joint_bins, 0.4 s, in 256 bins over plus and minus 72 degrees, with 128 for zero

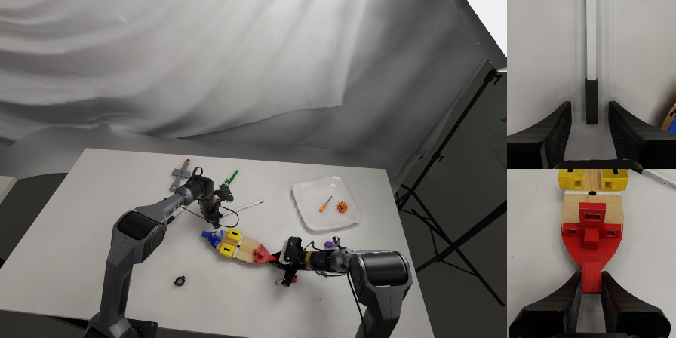R joints 8 111 -34 -83 -46 23, 277 -103 28, 20 74 -64, 97 -26 0, 18. L joints -20 129 -93 -6 55 44, 423 130 19, 6 -11 -99, -88 -47 0, 38. Camera -70 -37 919, 64 3 -77, 9 -100 3

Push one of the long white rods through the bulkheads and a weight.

128 128 128 128 128 128 11 128 128 127 128 129 128 0
